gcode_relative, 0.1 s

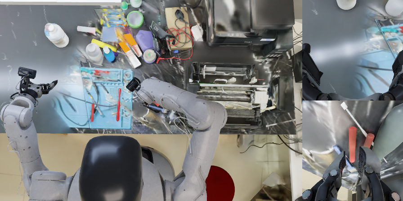R 391 -100 40, 0 0 -100, 80 -60 0, 21. L 447 404 173, 77 -13 -62, -16 -99 1, 121. Camera 193 -103 1484, 13 0 -99, 4 -100 0

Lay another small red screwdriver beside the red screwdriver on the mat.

T1 G91 G1 X1.1 Y0.0 Z-7.9 A-0.1 B0.0 C-0.8 S21.1
